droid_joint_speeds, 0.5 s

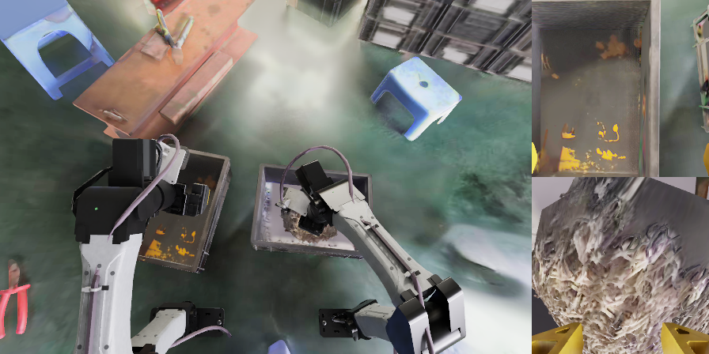R joints 25 89 68 -62 3 -41, 271 -110 113, 12 1 -99, 91 -41 11, 43. L joints 0 76 91 -79 5 10, 283 216 285, 44 -9 -89, -19 -98 0, 94. Camera 66 27 877, 39 -1 -92, 1 -100 1

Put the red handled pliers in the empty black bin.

[0.00, -0.01, 0.26, -0.27, 0.00, 0.00, 1.00, 0.00, 0.00, 0.00, 0.00, 0.00, 0.00, 0.00]
